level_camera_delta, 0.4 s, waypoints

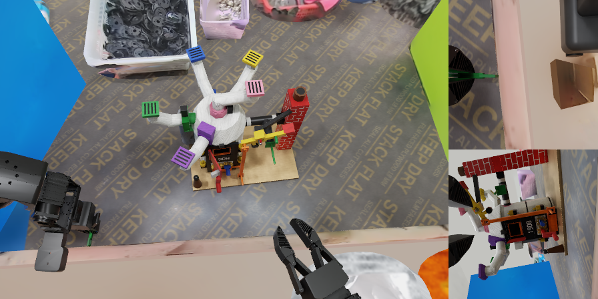R 131 696 146, -46 10 88, -88 -17 -44, 34. L -333 856 181, -3 100 -2, -100 -2 6, 6. Camera 873, 0 91 42, 100 0 0

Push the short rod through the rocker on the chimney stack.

R498500505500500500501 L505477500503502498494
